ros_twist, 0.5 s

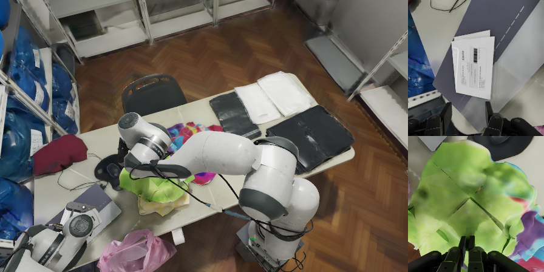R 529 -63 263, -1 1 -100, 84 -54 -1, 9. L 517 362 165, 37 38 -85, -60 -60 -53, 50. Camera 65 -8 1217, 39 -31 -87, -62 -79 0

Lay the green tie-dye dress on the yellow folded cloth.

right_twist: {linear: {x: 0.002, y: 0.014, z: -0.156}, angular: {x: -0.01, y: 0.00, z: 0.00}}
right_gripper: {position: 0.000}
left_twist: {linear: {x: 0.000, y: 0.000, z: 0.000}, angular: {x: 0.00, y: 0.00, z: 0.00}}
left_gripper: {position: 0.050}
